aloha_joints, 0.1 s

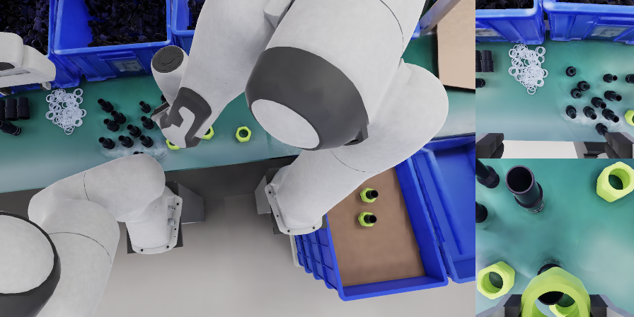R joints 43 4 7 -157 1 162 66, 254 71 103, -1 1 -100, 47 -88 -1, 47. L joints 15 -38 19 -157 14 120 67, 279 424 303, 0 0 -100, 2 -100 0, 78. Camera -81 -36 865, 22 -3 -97, -12 -99 0
[0.265, -0.655, 0.338, -2.744, 0.240, 2.103, 1.173, 1.00, 0.746, 0.071, 0.119, -2.747, 0.016, 2.819, 1.147, 0.61]

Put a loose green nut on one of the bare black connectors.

[0.265, -0.655, 0.338, -2.744, 0.240, 2.103, 1.173, 1.00, 0.761, 0.076, 0.116, -2.739, -0.028, 2.812, 1.209, 0.46]
